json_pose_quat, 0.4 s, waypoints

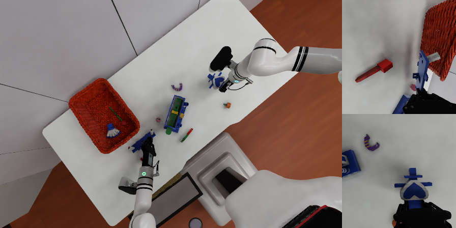R 392 -234 64, 2 1 -100, 28 -96 0, 30. L 405 182 59, 63 -49 -59, 69 1 72, 5. Camera 381 80 825, 8 -6 -100, -61 -79 0
{"right": {"position": [0.392, -0.234, 0.064], "rotation": [0.001, -0.990, -0.140, -0.009], "gripper": 0.030}, "left": {"position": [0.405, 0.182, 0.059], "rotation": [0.438, 0.694, 0.562, 0.102], "gripper": 0.005}}

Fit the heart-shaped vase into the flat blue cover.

{"right": {"rotation": [0.002, -0.990, -0.140, -0.009], "gripper": 0.000}, "left": {"position": [0.404, 0.184, 0.079], "rotation": [0.439, 0.702, 0.551, 0.102], "gripper": 0.000}}
